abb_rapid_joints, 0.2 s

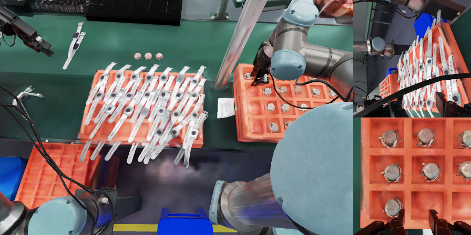R joints 73 -84 115 -125 -89 -105, 513 -316 126, 5 0 -100, -100 3 -5, 41. L joints 109 -52 57 -45 -128 63, 535 456 258, -37 -78 -50, 22 45 -87, 53. Camera 72 -6 755, 39 1 -92, 2 -100 0
T_ROB_R: MoveAbsJ [73.2,-83.8,115.3,-124.6,-89.2,-104.9], vmax, fine, tool0;
T_ROB_R: g_MoveTo 41.0;
T_ROB_L: MoveAbsJ [109.2,-51.6,56.7,-44.6,-128.1,63.1], vmax, fine, tool0;
T_ROB_L: g_MoveTo 52.9;

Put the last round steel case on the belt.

T_ROB_R: MoveAbsJ [73.9,-81.0,112.5,-124.9,-89.1,-104.2], vmax, fine, tool0;
T_ROB_R: g_MoveTo 41.2;
T_ROB_L: g_MoveTo 52.3;
